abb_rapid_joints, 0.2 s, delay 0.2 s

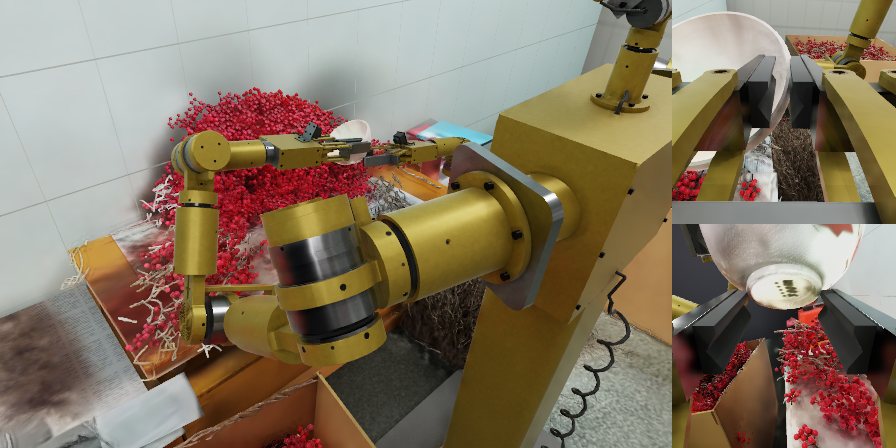R joints -79 90 106 -82 96 85 -75, 433 10 247, 8 98 19, 97 -4 -23, 48. L joints 37 74 -72 -95 -88 78 27, 395 43 309, -8 -97 -22, -100 7 6, 9. Camera -253 667 767, 61 -52 -60, -65 -76 0
T_ROB_R: MoveAbsJ [-78.9,90.2,105.8,-82.0,96.1,84.9,-74.8], vmax, fine, tool0;
T_ROB_R: g_MoveTo 47.7;
T_ROB_L: MoveAbsJ [37.0,74.5,-72.1,-95.0,-87.6,77.5,27.1], vmax, fine, tool0;
T_ROB_L: g_MoveTo 9.3;

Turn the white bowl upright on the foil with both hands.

T_ROB_R: MoveAbsJ [-78.8,90.3,105.8,-81.2,96.5,84.9,-81.1], vmax, fine, tool0;
T_ROB_R: g_MoveTo 3.5;
T_ROB_L: MoveAbsJ [37.2,74.4,-71.9,-96.2,-86.9,77.9,31.5], vmax, fine, tool0;
T_ROB_L: g_MoveTo 0.0;
